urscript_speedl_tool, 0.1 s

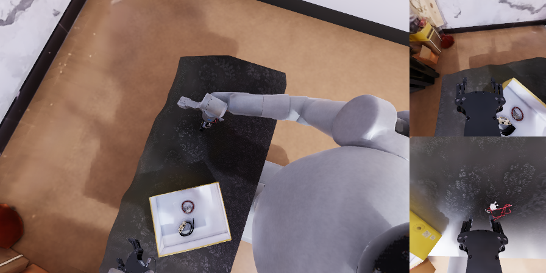R 2 932 233, -13 99 -1, 47 7 88, 49. L -285 793 -280, -71 59 38, 48 2 87, 69. Camera 1021, 0 98 18, 100 0 0

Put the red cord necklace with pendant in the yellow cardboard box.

speedl(in_tool([0.023, 0.097, 0.099, -0.20, -0.12, 0.40]), a=5) # right
rq_move(70) # right
speedl(in_tool([0.000, 0.000, 0.000, 0.00, 0.00, 0.00]), a=5) # left
rq_move(0) # left
